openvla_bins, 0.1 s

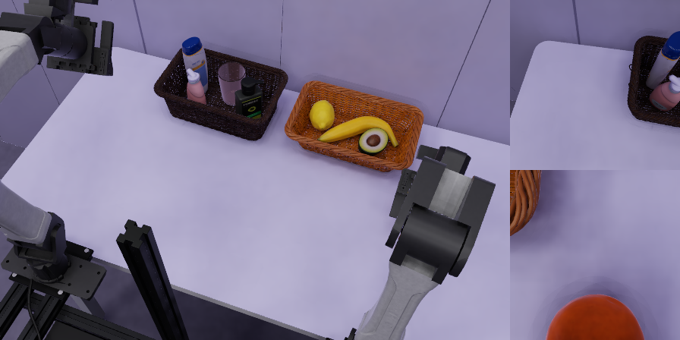R 341 109 1098, 18 8 98, 94 28 -20, 71. L -328 -202 1046, 13 -14 98, 98 15 -11, 72. Camera 982, -1 -59 -81

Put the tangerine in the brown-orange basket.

128 128 128 129 128 128 246 128 128 128 128 128 128 255
